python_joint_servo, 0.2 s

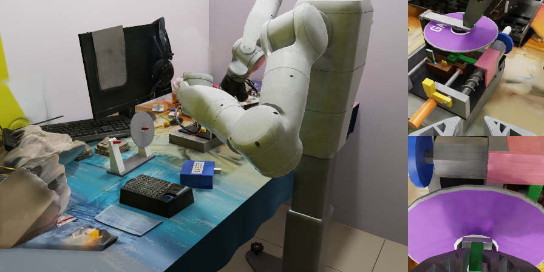R joints -141 78 121 -126 -5 23 36, 404 -83 125, 53 -2 -85, 3 100 0, 9. L joints 114 -37 -92 -133 -28 31 -39, 312 87 146, 38 -76 -53, -90 -44 0, 13. Camera -335 999 522, 55 -75 -36, -81 -59 -1
right.servo_j([-2.462, 1.357, 2.120, -2.204, -0.091, 0.408, 0.620])
right.gripper.move(0.009)
left.servo_j([1.987, -0.642, -1.608, -2.314, -0.492, 0.537, -0.675])
left.gripper.move(0.013)

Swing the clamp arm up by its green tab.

right.servo_j([-2.421, 1.323, 2.130, -2.186, -0.065, 0.308, 0.619])
right.gripper.move(0.005)
